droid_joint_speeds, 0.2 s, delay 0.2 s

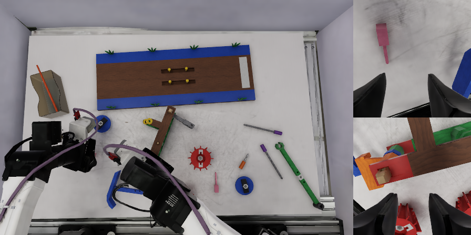R joints 56 112 107 -62 -1 3, 240 57 159, 22 34 -91, 80 -60 -3, 34. L joints 1 91 69 -60 14 14, 270 278 95, 12 -24 -96, -26 -94 20, 41. Camera 310 -6 841, 13 -1 -99, 0 -100 1

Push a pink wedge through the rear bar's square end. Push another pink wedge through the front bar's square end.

[0.15, -0.94, -1.21, 0.09, 0.53, 1.10, 0.59, -0.02, 0.04, 0.02, -0.01, -0.02, 0.01, 0.53]
